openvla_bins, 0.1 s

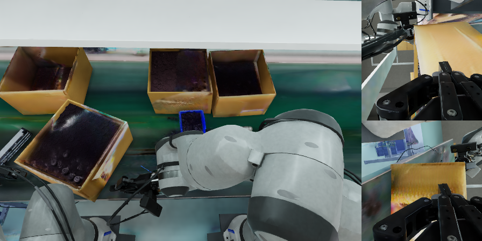R -254 255 772, -96 19 21, -29 -60 -74, 0. L -603 208 783, 98 17 7, -14 48 86, 0. Camera 942, 3 -50 -87

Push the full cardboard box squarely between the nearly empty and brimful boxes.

118 132 125 130 125 128 1 128 128 128 128 128 128 0
